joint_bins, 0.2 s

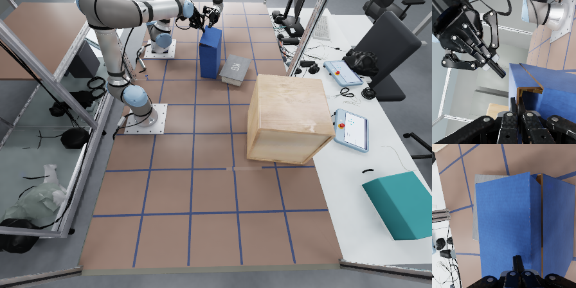R joints 144 -77 93 -122 -122 152, 382 130 298, 56 -12 -82, -80 17 -57, 0. L joints -62 -111 -102 -147 43 -102, 422 220 272, -25 -97 0, -20 5 -98, 4. Camera 421 -1124 993, 3 49 -87, 100 -3 2

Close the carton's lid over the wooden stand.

128 129 129 126 128 128 0 128 128 128 128 128 128 0
